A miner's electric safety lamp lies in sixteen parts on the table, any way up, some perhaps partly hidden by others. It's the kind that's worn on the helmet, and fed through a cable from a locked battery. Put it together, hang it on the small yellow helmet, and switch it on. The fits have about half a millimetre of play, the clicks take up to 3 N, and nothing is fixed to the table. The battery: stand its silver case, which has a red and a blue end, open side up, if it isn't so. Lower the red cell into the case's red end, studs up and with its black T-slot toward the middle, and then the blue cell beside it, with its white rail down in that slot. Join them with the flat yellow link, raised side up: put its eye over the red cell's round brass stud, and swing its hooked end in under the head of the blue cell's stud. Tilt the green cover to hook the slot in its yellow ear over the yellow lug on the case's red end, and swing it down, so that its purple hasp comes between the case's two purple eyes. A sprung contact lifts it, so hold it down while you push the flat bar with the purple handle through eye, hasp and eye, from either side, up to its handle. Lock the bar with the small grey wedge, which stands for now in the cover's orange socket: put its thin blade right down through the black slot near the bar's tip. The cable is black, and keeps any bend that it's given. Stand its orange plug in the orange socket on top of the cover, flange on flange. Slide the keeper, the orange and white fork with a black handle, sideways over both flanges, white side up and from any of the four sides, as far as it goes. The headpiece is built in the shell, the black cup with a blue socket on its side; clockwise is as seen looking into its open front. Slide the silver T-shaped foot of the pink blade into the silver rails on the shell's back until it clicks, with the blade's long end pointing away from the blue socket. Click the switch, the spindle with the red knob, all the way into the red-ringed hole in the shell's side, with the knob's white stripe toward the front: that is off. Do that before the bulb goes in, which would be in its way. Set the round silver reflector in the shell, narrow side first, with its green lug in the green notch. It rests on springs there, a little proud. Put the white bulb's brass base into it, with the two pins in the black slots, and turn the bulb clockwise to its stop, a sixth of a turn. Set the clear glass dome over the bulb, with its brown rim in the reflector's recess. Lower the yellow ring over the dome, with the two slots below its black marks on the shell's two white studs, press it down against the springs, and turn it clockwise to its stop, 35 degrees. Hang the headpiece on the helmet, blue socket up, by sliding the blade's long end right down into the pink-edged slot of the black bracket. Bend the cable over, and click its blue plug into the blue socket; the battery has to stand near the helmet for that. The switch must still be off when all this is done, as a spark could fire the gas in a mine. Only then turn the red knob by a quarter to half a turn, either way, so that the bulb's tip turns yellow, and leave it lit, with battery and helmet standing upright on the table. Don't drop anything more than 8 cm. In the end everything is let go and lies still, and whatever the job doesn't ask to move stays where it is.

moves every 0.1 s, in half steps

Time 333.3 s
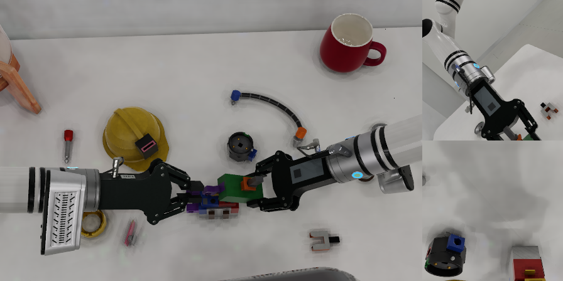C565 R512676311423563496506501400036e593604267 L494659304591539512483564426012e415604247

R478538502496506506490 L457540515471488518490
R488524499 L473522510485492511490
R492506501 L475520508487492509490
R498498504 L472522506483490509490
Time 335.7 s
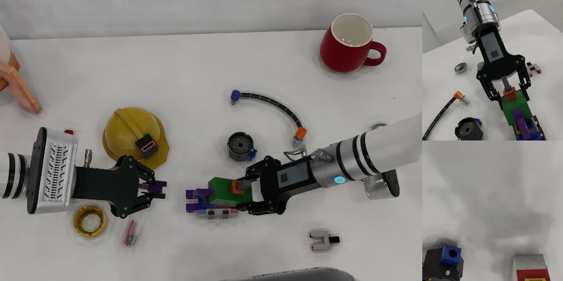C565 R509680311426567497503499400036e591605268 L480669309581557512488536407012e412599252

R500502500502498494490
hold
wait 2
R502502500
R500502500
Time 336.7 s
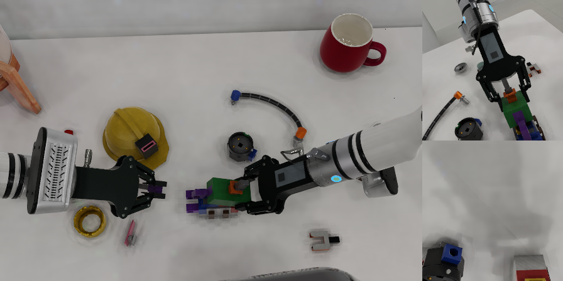C565 R508680311428569497504499400036e590605269 L480669309581557512488536407012e412599252

R494500498
R494500498
R494500500
R496500500
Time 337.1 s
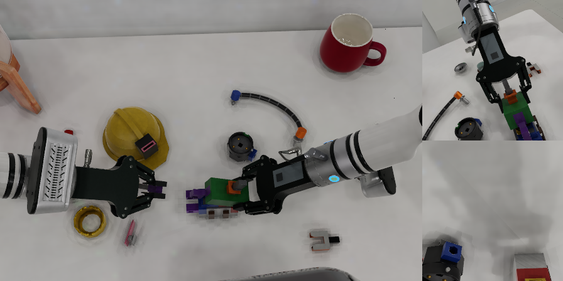C565 R508680311428569497504500400036e590604269 L480669309581557512488536407012e412599252

hold
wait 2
R496502498501498488490
R494504500502498474490
R492500501506494467490
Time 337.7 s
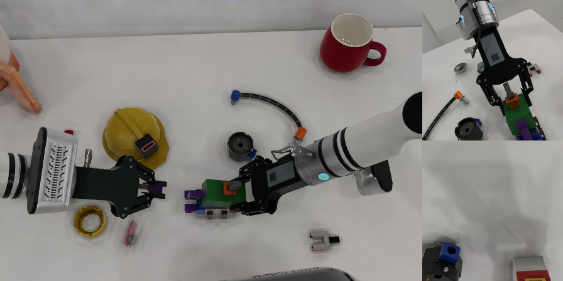C565 R507680311436577496503498400036e589602272 L480669309581557512488536407012e412599252

R494500502506494467490
R494502502506494469490
R498504500504496472490
R500502500502496476490
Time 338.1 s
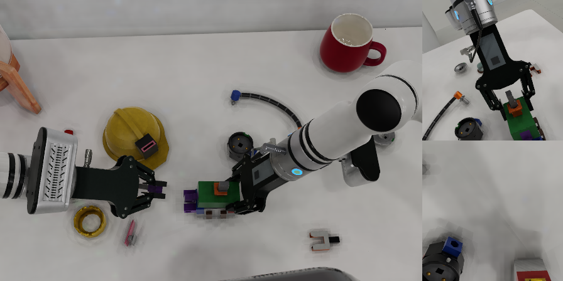C565 R505681311453588497504499400036e584597280 L480669309581557512488536407012e412599252

R500502500503496480490
R500504500503498484490
R500504500501498490490
R500504500502498494490
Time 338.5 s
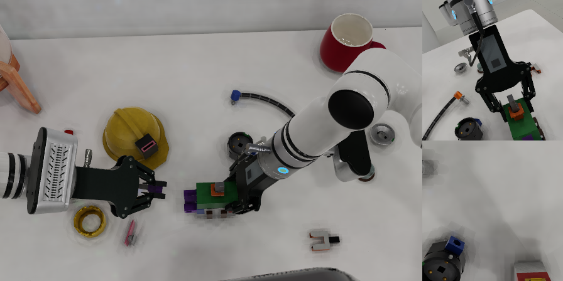C565 R505681311461592498505499400036e580594284 L480669309581557512488536407012e412599252

hold
hold
R504502498
R504502498
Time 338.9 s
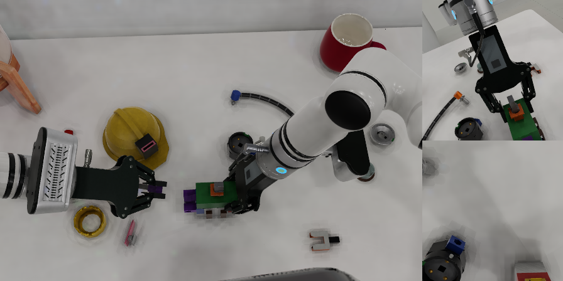C565 R505681311462592498505500400036e579594284 L480669309581557512488536407012e412599252

R504502500
R504502500
hold
R500502500
R496502500
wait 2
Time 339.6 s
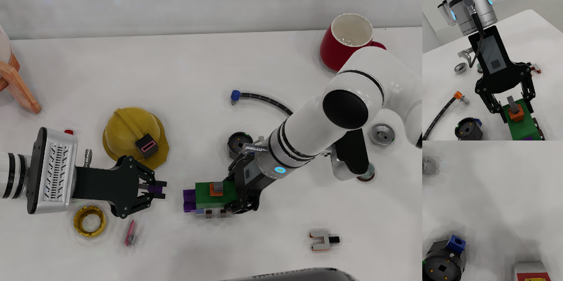C565 R505681311462593498505500400036e579594284 L480669309581557512488536407012e412599252

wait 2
L503508488505514510490
L508514475507526519490
L512514473510532521490
L510514473512532521490
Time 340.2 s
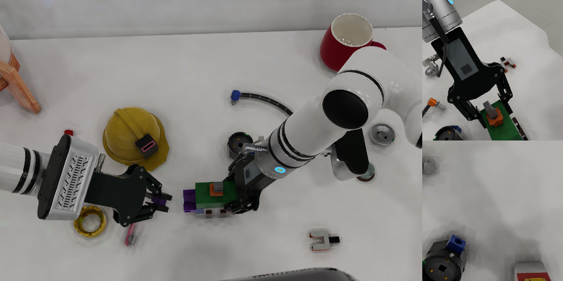C565 R505681311462593498505500400036e579594284 L482672304574567501468537413012e412596255

L510516471510532523490
L510516473510530523490
L510514475512532521490
L508516473510532521490
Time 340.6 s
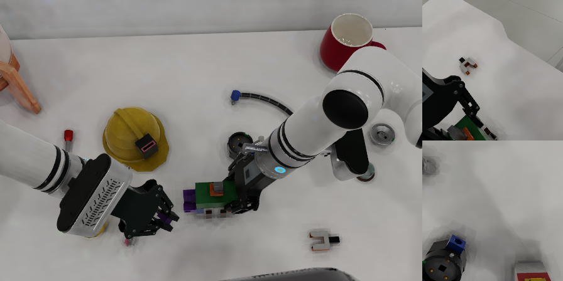C565 R505681311462593498505500400036e579594284 L483676297561578490443535426012e414592260

L510516473510532523490
L512514473512532521490
L512514473512532521490
L512516473510532521490
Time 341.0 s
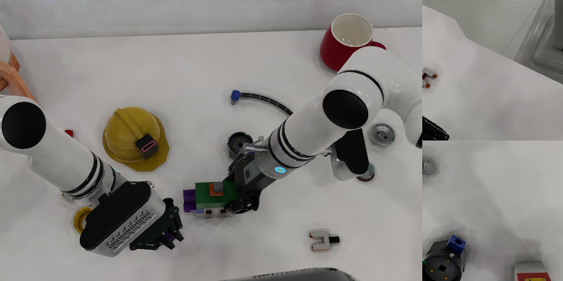C565 R505681311462593498505500400036e579594284 L485680291544588484423528443012e417588265

L516514473510534521490
L514514471510534521490
L514514471510534521490
L514516473510532521490
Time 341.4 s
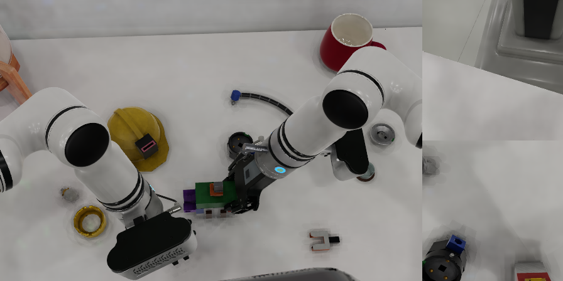C565 R505681311462593498505500400036e579594284 L486683285525595482408517464012e426586271

L516514473510534521490
L516514473510534521490
L516514479510534521490
L515516485510534521490
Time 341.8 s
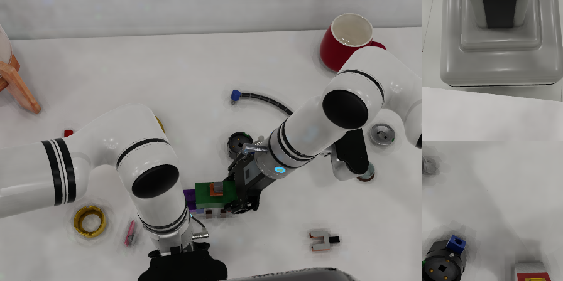C565 R505681311462593498505500400036e579594284 L488686280505599485401503487012e437585276

L510510501505520512490
L507504512502508504490
L499500518
L503500514
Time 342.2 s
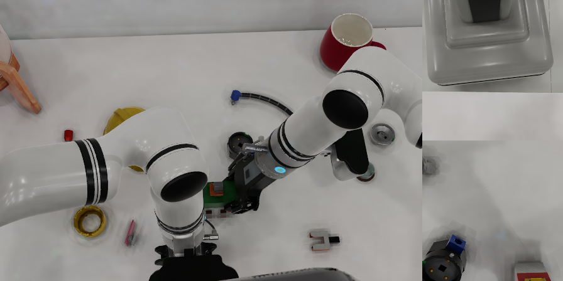C565 R505681311462593498505500400036e579594284 L489687283500599487400500494012e443584277

L501500514
L503500514
L503500510
L502500504
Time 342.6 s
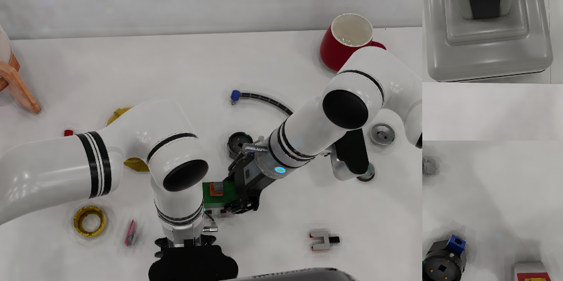C565 R505681311462593498505500400036e579594284 L489687285500599487400500494012e444584277

hold
hold
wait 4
L502500500500502500490
L502500502
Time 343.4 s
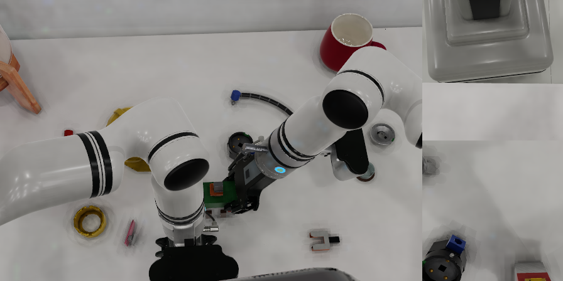C565 R505681311462593498505500400036e579594284 L489687285501599487400500494012e444584277

hold
hold
L500500502
hold
L500500506
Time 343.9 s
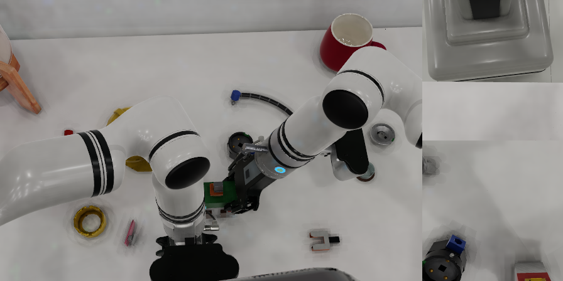C565 R505681311462593498505500400036e579594284 L489687285501599487400500494012e444584277

L499500508
L499500508
L500500506
L501500508
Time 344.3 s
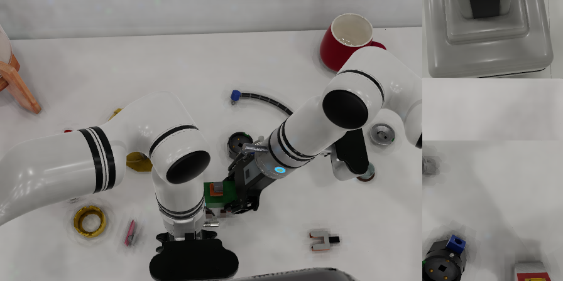C565 R505681311462593498505500400036e579594284 L489687287501599486400500494012e445584277

L499500508
L499502512
L497502516
L497502520
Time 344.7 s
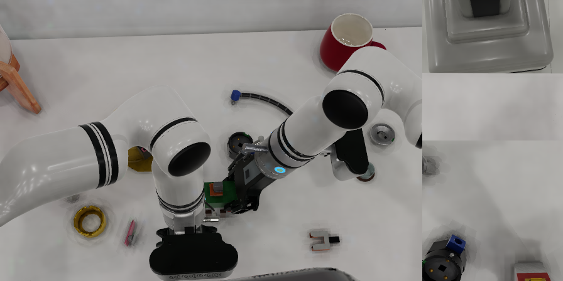C565 R504681311462593498505500400036e579594284 L489687289501599486400500495012e446584277

L497500518
L499500516
L499500514
L497500516
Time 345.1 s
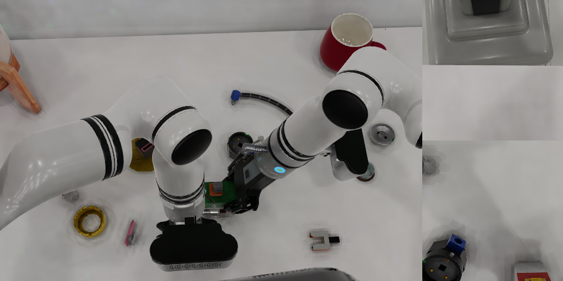C565 R504681311462593498505500400036e579594284 L489687291501599486400500495012e448584277

L497502520
L497502520
L497500516
L497500516
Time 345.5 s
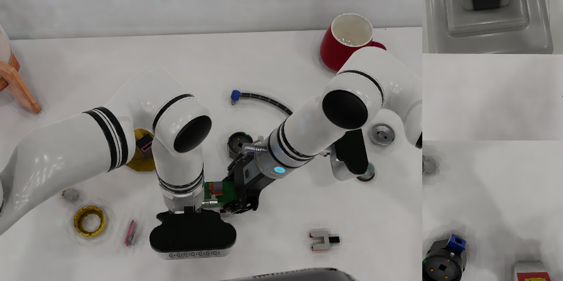C565 R504681311462593498505500400036e579594284 L489687295501599486400500495012e450584277

L499500516
L499500514
L499500514
L499500512
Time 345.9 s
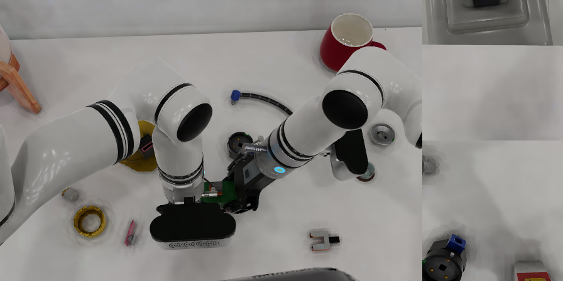C565 R504681311462593498505500400036e579594284 L489687298501599486400500495012e452584277

L499500510
L499502510
L499502510
L498502506
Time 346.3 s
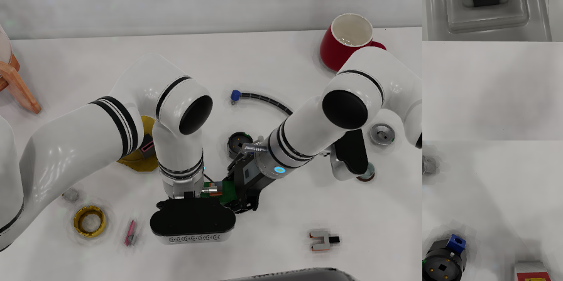C565 R504681311462593498505500400036e579594284 L489687299501599486400500494012e453584277

L498502504e502492504
L498502504e500492504
L500500500
hold
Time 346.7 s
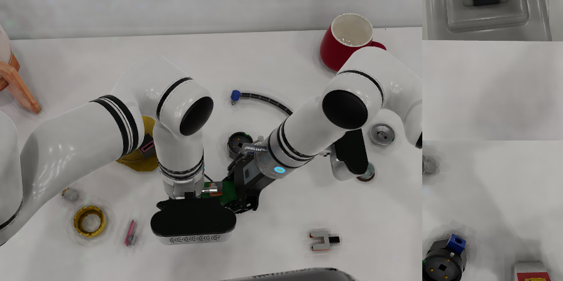C565 R504681311462593498505500400036e579594284 L489687299500599486400500494012e454583278

hold
hold
hold
L498500504
L498500506
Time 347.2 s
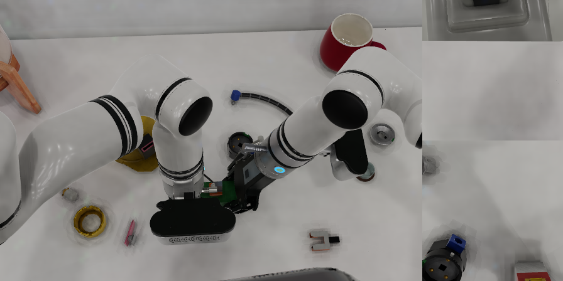C565 R504681311462593498505500400036e579594284 L489687299501599486400500494012e453583278

L498500504
L498502502
hold
hold
R500502498500500498516 L500500502500500500517
